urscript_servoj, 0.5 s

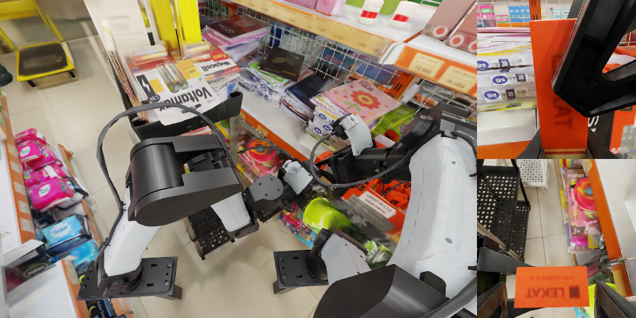R joints -41 50 50 -73 -41 -64, 189 -245 186, 60 35 -72, 50 -87 -1, 60. L joints -71 123 45 83 -11 1, 199 -241 127, 50 -86 8, -86 -50 -1, 20. Camera -83 -7 546, 62 -6 -78, -5 -100 3
servoj([-0.7080, 0.8679, 0.8808, -1.2811, -0.7179, -1.1144]) # right
rq_move(100) # right
servoj([-1.2329, 2.1409, 0.7774, 1.4409, -0.1886, 0.0172]) # left
rq_move(202) # left

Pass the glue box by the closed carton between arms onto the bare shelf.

rq_move(148) # right
servoj([-1.2307, 2.1565, 0.7776, 1.4590, -0.1819, 0.0133]) # left
rq_move(215) # left
